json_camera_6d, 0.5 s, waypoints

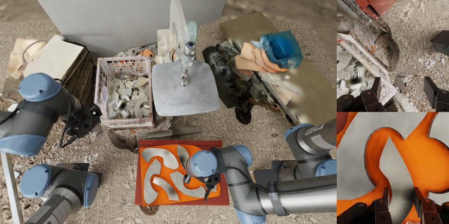R 105 273 764, -1 39 92, -51 79 -34, 34. L -315 61 667, -1 40 92, -65 70 -31, 60. Camera 967, 0 -40 -92
{"right": {"position": [0.105, 0.273, 0.764], "rotation": [0.858, 0.473, -0.198, -0.513, 0.788, -0.341], "gripper": 0.034}, "left": {"position": [-0.315, 0.061, 0.667], "rotation": [0.762, 0.595, -0.255, -0.647, 0.697, -0.307], "gripper": 0.060}}

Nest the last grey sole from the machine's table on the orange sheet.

{"right": {"position": [0.105, 0.274, 0.766], "rotation": [0.864, 0.465, -0.195, -0.504, 0.792, -0.343], "gripper": 0.049}, "left": {"position": [-0.315, 0.061, 0.667], "rotation": [0.762, 0.595, -0.254, -0.647, 0.697, -0.308], "gripper": 0.060}}
